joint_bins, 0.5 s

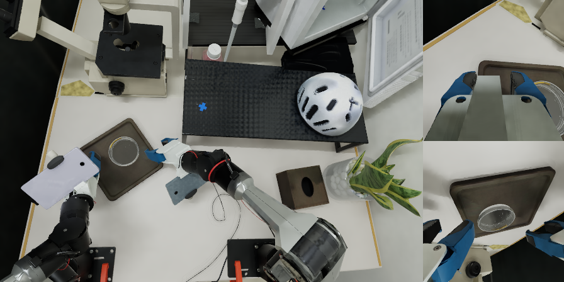R joints 38 101 -61 32 27 -61, 328 56 51, 28 47 -84, -58 77 24, 43. L joints -44 68 -24 63 52 14, 288 262 58, 70 27 -66, 53 -81 24, 43. Camera 152 -5 854, 24 -13 -96, -3 -99 13

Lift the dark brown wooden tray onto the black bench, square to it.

128 128 128 129 127 127 76 127 128 128 128 128 127 76
